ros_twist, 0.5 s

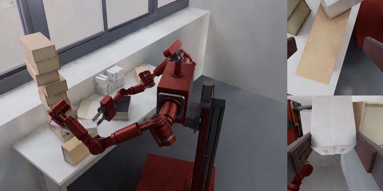R 513 161 167, 29 94 -19, -6 -18 -98, 51. L 564 321 189, -4 -49 -87, -100 10 0, 94. Base. Head -12 41. Camera -124 1392 1293, 21 -80 -56, -97 -26 0

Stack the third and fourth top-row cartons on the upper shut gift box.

right_twist: {linear: {x: 0.001, y: 0.007, z: -0.019}, angular: {x: -0.02, y: 0.00, z: 0.00}}
right_gripper: {position: 0.094}
left_twist: {linear: {x: 0.000, y: 0.000, z: 0.000}, angular: {x: 0.00, y: 0.00, z: 0.00}}
left_gripper: {position: 0.094}
cmd_vel: {linear: {x: 0.000, y: 0.000}, angular: {z: 0.000}}
head: {pan: 0.00, tilt: 0.00}
